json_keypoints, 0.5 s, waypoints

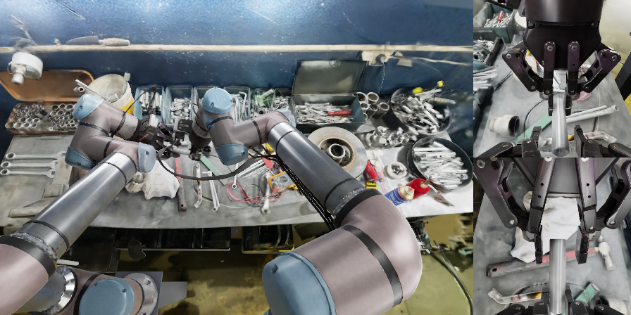R 464 130 192, 0 34 -94, 100 0 0, 19. L 466 185 209, 0 -64 -77, -100 -1 0, 41. Camera 52 -14 973, 45 -2 -89, 0 -100 2
{"right": {"points": [463.8, 89.2, 304.8, 444.6, 130.1, 192.0, 483.2, 130.1, 192.0]}, "left": {"points": [465.9, 261.3, 300.9, 435.8, 184.4, 208.7, 496.5, 184.8, 208.6]}}

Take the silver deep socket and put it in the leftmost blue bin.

{"right": {"points": [463.5, 89.2, 305.0, 453.4, 129.8, 192.1, 473.8, 129.8, 192.1]}, "left": {"points": [465.2, 259.2, 297.8, 437.2, 182.4, 205.6, 493.4, 182.7, 205.5]}}
